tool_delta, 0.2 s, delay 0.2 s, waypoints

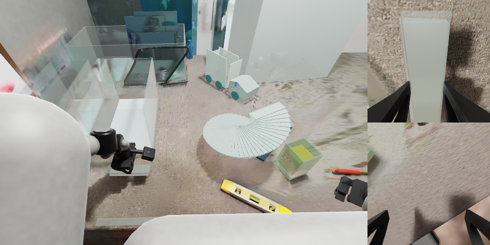R 495 552 211, 22 91 35, 85 0 -53, 89. L -221 616 364, 0 100 0, 0 0 -100, 38. Base. Camera 650, -1 71 70, 100 2 0

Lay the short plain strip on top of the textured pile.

R500499500500500500500 L500498500500500500486 B500500499
